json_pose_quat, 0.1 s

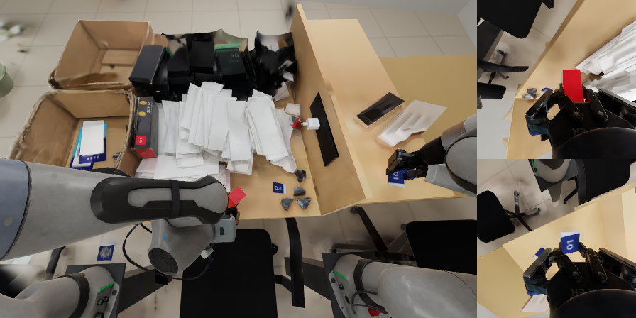R 289 -509 274, -1 1 -100, 36 93 0, 45. L 264 -24 94, 49 -40 -77, 75 64 15, 43. Camera 124 -26 793, 40 -4 -92, -4 -100 3
{"right": {"position": [0.289, -0.509, 0.274], "rotation": [0.003, -0.182, -0.983, -0.002], "gripper": 0.045}, "left": {"position": [0.264, -0.024, 0.094], "rotation": [0.330, 0.418, 0.843, -0.074], "gripper": 0.043}}

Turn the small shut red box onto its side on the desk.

{"right": {"position": [0.289, -0.509, 0.273], "gripper": 0.005}, "left": {"position": [0.265, -0.053, 0.079], "rotation": [0.372, 0.372, 0.837, -0.151], "gripper": 0.003}}
